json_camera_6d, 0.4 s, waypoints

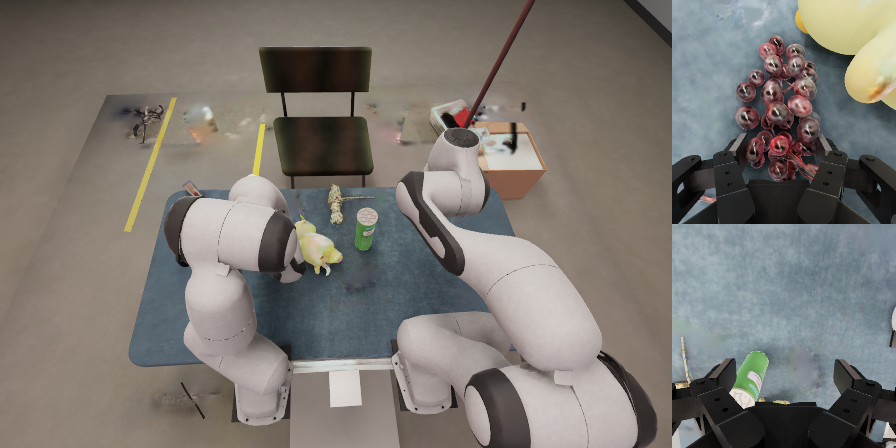R 245 -18 930, -2 48 88, 7 88 -48, 85. L -219 128 1187, 10 23 97, 94 29 -17, 56. Camera 1109, 0 -51 -86
{"right": {"position": [0.245, -0.018, 0.930], "rotation": [0.998, -0.047, 0.050, 0.065, 0.876, -0.478], "gripper": 0.085}, "left": {"position": [-0.219, 0.128, 1.187], "rotation": [0.317, -0.929, 0.191, 0.943, 0.288, -0.168], "gripper": 0.056}}

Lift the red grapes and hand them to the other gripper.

{"right": {"position": [0.231, -0.014, 0.930], "rotation": [0.998, -0.047, 0.050, 0.065, 0.876, -0.478], "gripper": 0.085}, "left": {"position": [-0.229, 0.112, 1.138], "rotation": [0.313, -0.930, 0.192, 0.945, 0.283, -0.166], "gripper": 0.016}}
